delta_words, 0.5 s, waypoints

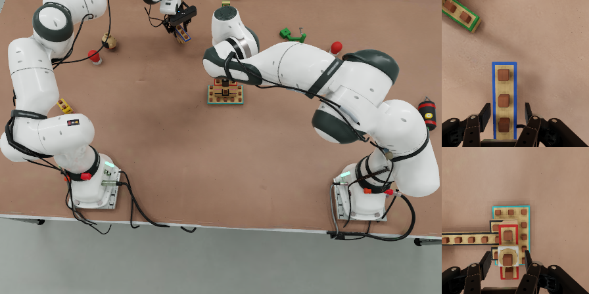R 12 1008 682, 2 100 0, -1 0 -100, 55. L -198 1074 987, 3 100 -4, -83 1 -56, 56. Camera 1138, -1 93 36, 100 1 0

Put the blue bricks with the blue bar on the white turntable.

R right 0 tipaway 0 close 1 L left 4 down 2 away 7 tipaway 2 tipleft 2 close 5
